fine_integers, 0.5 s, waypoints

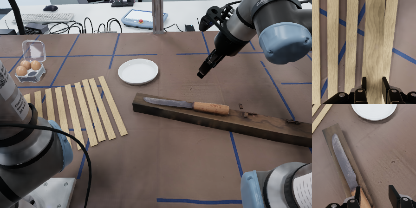R 400 -147 189, 26 33 -91, 79 -61 0, 46. L 368 554 99, -1 0 -100, -48 88 1, 24. Camera -149 -14 601, 70 3 -71, 2 -100 -3
39966,-14689,18855,-26020,-12721,-5754,4575,36840,55394,9887,7734,-30374,-52,2356

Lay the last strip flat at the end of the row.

39962,-14675,18855,-26028,-12727,-5765,4629,34493,62650,1765,6562,-30699,-39,3723
